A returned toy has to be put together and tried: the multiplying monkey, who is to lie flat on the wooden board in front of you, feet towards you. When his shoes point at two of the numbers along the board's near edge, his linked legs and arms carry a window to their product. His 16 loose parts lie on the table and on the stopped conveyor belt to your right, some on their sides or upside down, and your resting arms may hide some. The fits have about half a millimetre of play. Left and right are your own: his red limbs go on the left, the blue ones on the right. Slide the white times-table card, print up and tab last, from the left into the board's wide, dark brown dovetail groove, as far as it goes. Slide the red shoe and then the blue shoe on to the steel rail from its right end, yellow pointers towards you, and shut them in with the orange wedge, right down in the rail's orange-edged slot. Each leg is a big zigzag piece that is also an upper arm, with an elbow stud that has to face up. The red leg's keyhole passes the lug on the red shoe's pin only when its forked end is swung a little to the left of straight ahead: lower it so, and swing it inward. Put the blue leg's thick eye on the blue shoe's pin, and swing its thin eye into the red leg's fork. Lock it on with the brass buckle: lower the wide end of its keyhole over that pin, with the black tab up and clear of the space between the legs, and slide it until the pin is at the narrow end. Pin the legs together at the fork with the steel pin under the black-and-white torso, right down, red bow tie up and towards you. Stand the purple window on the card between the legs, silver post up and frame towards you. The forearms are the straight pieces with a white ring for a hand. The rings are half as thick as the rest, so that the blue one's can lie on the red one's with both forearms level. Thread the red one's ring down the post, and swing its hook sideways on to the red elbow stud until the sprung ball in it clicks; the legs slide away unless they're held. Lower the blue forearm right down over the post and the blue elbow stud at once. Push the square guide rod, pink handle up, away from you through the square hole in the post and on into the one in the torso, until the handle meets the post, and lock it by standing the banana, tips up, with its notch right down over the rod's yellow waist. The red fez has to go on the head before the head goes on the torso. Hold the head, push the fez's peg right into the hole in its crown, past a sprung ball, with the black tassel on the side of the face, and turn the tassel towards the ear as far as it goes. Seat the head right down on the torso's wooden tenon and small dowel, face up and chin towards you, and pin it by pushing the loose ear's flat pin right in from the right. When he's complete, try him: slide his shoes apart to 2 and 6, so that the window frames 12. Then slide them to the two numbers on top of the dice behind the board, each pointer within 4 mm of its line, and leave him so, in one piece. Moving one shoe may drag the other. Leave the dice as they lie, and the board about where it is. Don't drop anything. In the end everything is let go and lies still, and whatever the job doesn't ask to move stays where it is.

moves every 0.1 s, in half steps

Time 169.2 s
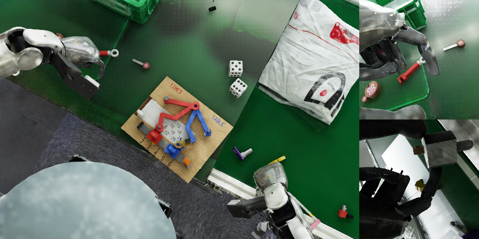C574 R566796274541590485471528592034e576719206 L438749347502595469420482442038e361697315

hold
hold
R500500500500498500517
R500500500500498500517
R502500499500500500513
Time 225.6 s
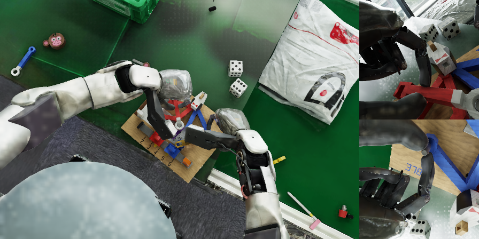C574 R521777317462592496493501600006e548722235 L498771334502600498401502484009e416714312

L493500508
L495502504
L496502500
L497502499
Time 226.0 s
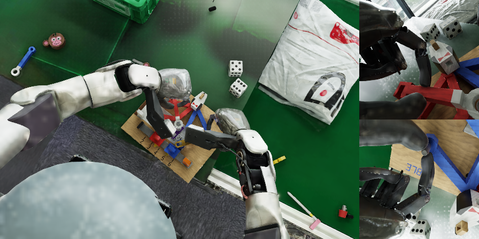C574 R521777317462592496493501600006e548722235 L497771335502600499401502484009e416713313

L499504498
L499504498
L502504499
L502504499
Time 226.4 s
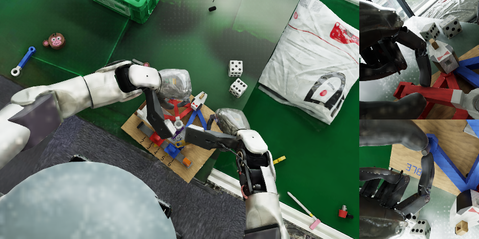C574 R521777317462592496493501600006e548722235 L497771335502600499401502484009e416713312

L500504500
L498504501
L498504501
hold
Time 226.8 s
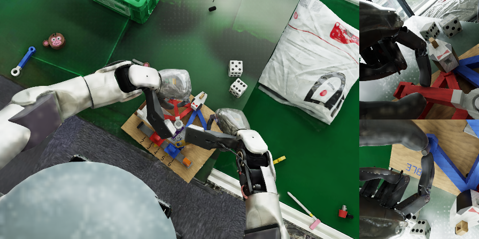C574 R521777317462592496493501600006e548722235 L497772335502600499401502484009e417713312

hold
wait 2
L499510498
L499516498
L499518498
